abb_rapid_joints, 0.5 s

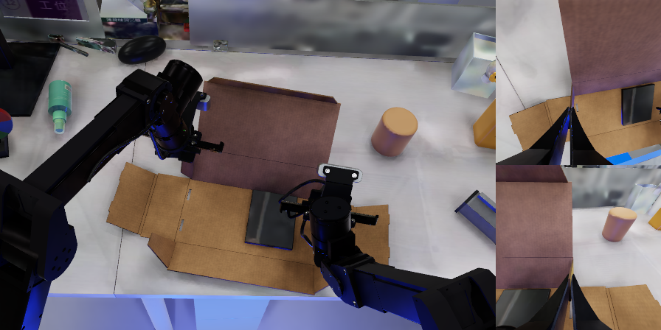R joints 25 101 40 34 28 14, 427 -186 72, 90 -8 -43, -9 -100 0, 2. L joints -23 131 121 -63 4 -11, 466 88 84, 20 -18 -96, -23 -96 13, 2. Camera -4 -1 857, 51 -3 -86, 6 -100 7
T_ROB_R: MoveAbsJ [25.1,101.1,39.7,34.5,27.8,14.1], vmax, fine, tool0;
T_ROB_R: g_MoveTo 2.4;
T_ROB_L: MoveAbsJ [-23.5,130.6,121.2,-63.2,4.0,-11.1], vmax, fine, tool0;
T_ROB_L: g_MoveTo 2.5;

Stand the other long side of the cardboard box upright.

T_ROB_R: MoveAbsJ [25.2,91.8,34.5,29.7,28.0,14.5], vmax, fine, tool0;
T_ROB_R: g_MoveTo 50.0;
T_ROB_L: MoveAbsJ [-23.5,130.6,121.3,-64.2,4.7,-11.5], vmax, fine, tool0;
T_ROB_L: g_MoveTo 0.0;
